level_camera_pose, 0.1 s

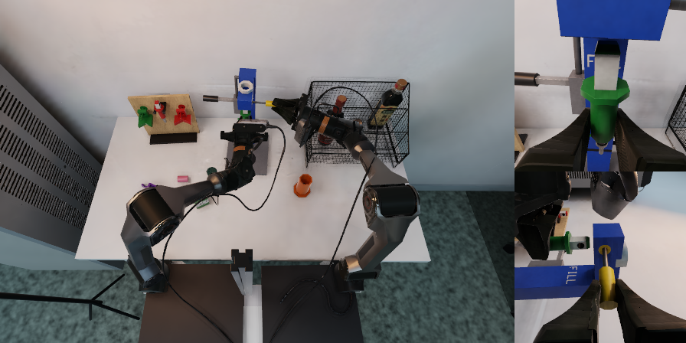R 68 620 533, -91 -5 42, 4 -100 -3, 15. L -23 708 548, 5 18 98, 100 -1 -5, 20. Camera 965, 2 89 46, 100 -2 0
R517655383409495542504400497015 L494677387505518598600499495020

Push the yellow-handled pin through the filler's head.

R517655383409495542504400497003 L494676387505518598600499495007
